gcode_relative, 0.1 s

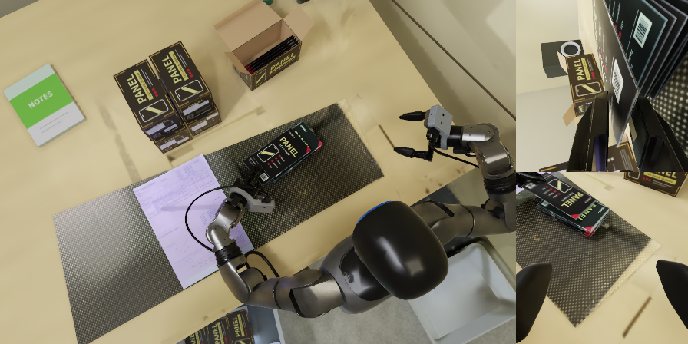R 188 -243 176, 64 58 -50, 65 -76 -6, 82. L 317 77 60, 47 -83 -30, -11 29 -95, 14. Camera 116 200 1013, 20 -12 -97, -52 -85 0

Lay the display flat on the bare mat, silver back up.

T1 G91 G1 X3.5 Y10.1 Z-11.0 A1.1 B-1.0 C5.4 S81.8
T2 G91 G1 X-10.5 Y-4.3 Z11.2 A2.2 B0.0 C-0.6 S0.0
